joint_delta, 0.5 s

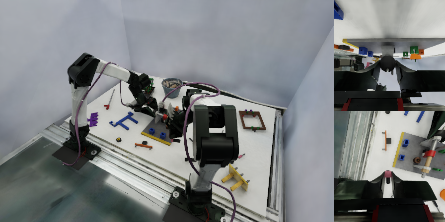R joints 27 81 57 -52 -44 -73, 194 -99 112, -18 69 -70, 97 26 1, 18. L joints -19 109 73 -43 30 -110, 335 76 67, -1 -52 -85, 100 -1 0, 46. Camera -290 -340 692, 68 37 -63, 47 -88 -1

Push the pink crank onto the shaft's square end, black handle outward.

R374561593458475466482 L500500500500500500455
